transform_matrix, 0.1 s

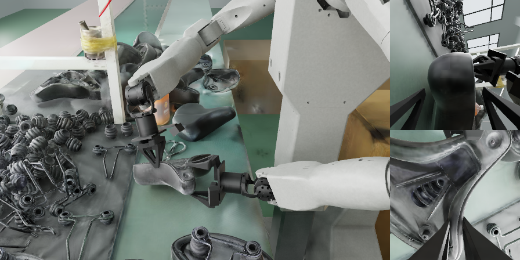R 492 163 114, -23 34 -91, 31 91 26, 18. L 389 216 97, 95 -29 -11, 4 -24 97, 89. Camera 376 971 682, 0 -87 -49, -100 0 0
right matrix: -0.920 0.315 -0.235 0.492 0.225 0.912 0.342 0.163 0.322 0.262 -0.910 0.114; gripper: 0.018
left matrix: 0.305 0.039 0.952 0.389 0.928 -0.239 -0.287 0.216 0.216 0.970 -0.109 0.097; gripper: 0.089

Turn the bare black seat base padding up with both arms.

right matrix: -0.913 0.331 -0.237 0.491 0.253 0.918 0.306 0.147 0.319 0.219 -0.922 0.099; gripper: 0.000
left matrix: 0.305 0.041 0.951 0.396 0.928 -0.238 -0.288 0.215 0.214 0.970 -0.111 0.095; gripper: 0.090
